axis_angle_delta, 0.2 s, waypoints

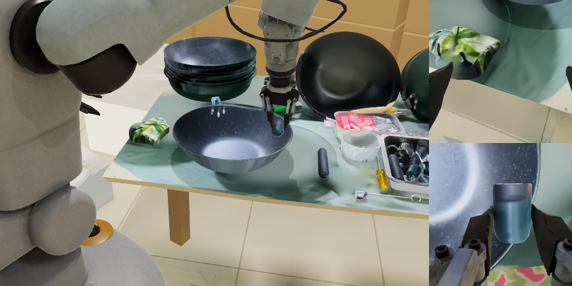R 546 -228 135, 23 7 -97, 30 -95 0, 29. L 342 204 151, 63 -51 -59, -69 -71 -12, 87. Camera -386 -689 674, 71 50 -50, 58 -81 1

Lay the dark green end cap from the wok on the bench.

right position: -0.4 -3.5 -0.1; rotation: 0.26 0.02 -0.97 1.0; gripper: 0.9
left position: 1.0 0.2 0.0; rotation: 0.47 0.42 -0.78 6.4; gripper: 8.5
